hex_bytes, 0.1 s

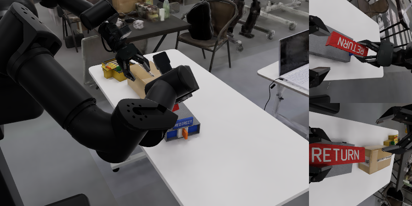R 46 582 900, -10 68 72, 91 -23 34, 44. L -55 537 998, 58 66 -47, -76 24 -61, 67. Camera 761, 0 56 83, 100 0 0

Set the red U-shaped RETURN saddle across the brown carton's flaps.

8457D783D86480D78FC178008008008008008005C6
